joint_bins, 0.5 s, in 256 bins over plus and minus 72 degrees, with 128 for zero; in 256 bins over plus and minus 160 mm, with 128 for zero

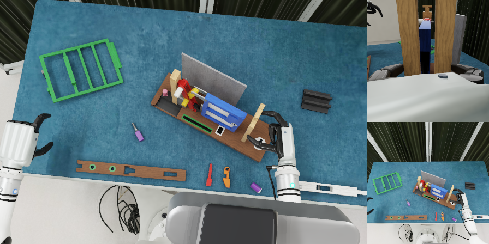R joints 4 -97 31 -109 -65 52 8, 412 -167 187, 39 92 -8, 92 -39 2, 67, tips -8 60 134, -8 145 141, -15 90 84, -33 89 79, -52 94 76. L joints -3 -67 -3 -88 92 86 3, 338 399 201, 52 -32 -79, 83 1 55, 73, tips -7 48 137, -7 138 145, 6 84 87, 23 85 82, 42 91 79. Camera 202 15 1118, 21 2 -98, 10 -99 0

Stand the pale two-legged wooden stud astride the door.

128 121 127 135 122 128 137 48 128 128 128 128 128 128 128 128 128 128 128 128 128 128 128 128 128 128 128 128 128 128 192 128 128 128 128 128 128 128 128 128 128 128 128 128 128 128
